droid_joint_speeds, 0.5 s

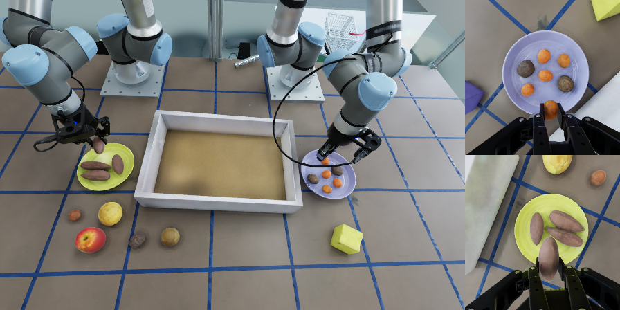R joints 69 -92 133 -133 -88 -44, 413 -377 94, -1 0 -100, 40 -92 -1, 34. L joints -73 -95 -127 -47 90 -25, 452 375 93, 0 1 -100, 65 -76 0, 25. Camera 813 20 708, -50 6 -86, 2 100 6

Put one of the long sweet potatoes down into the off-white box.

[0.12, -0.21, -0.11, 0.31, -0.01, 0.29, 0.90, -0.09, 0.22, 0.07, -0.30, 0.01, 0.27, 0.72]
